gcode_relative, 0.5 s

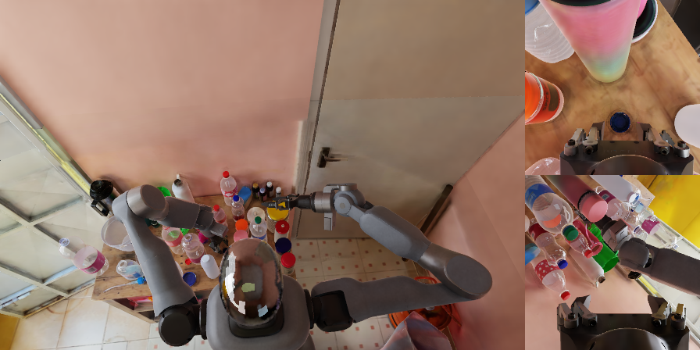R 381 -70 432, 33 84 -42, -55 54 64, 79. L 372 141 29, -10 -18 -98, -85 52 -1, 44. Camera -157 -23 1407, 56 -3 -83, -9 -100 -2

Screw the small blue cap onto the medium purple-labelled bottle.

T1 G91 G1 X0.0 Y0.0 Z0.0 A0.0 B0.0 C0.0 S79.9
T2 G91 G1 X-1.1 Y-1.1 Z-11.3 A0.0 B0.0 C0.0 S45.0
